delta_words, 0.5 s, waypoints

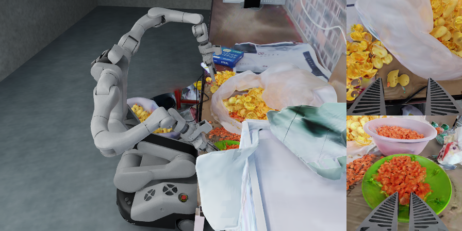R 237 1038 1168, 75 66 -1, 6 -8 -99, 25. L 282 952 1870, 33 94 -7, -20 0 -98, 101. Camera 1102, 0 56 83, 100 0 0

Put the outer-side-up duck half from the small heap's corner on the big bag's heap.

R left 2 down 4 away 1 tipright 2 open 1 L left 7 down 62 away 22 tipaway 1 ccw 7 tipleft 2 open 1
